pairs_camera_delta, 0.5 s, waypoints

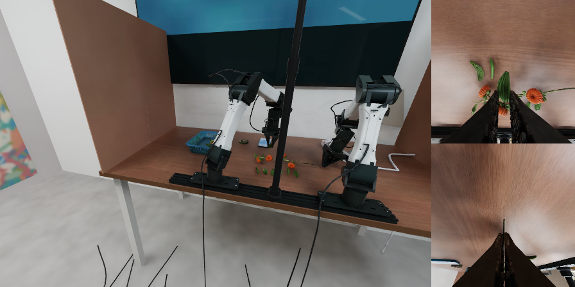R 553 107 887, -31 86 41, -16 37 -91, 1. L 296 7 948, 1 92 38, 97 8 -23, 18. Camera 459, 0 -92 -38

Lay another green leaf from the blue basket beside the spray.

R: position x=+0 y=+1 z=+0 rotation rx=+0.2 ry=-0.2 rz=-0.2 grip=-1 | L: position x=+4 y=+62 z=+25 rotation rx=-0.8 ry=-2.5 rz=+0.2 grip=-3
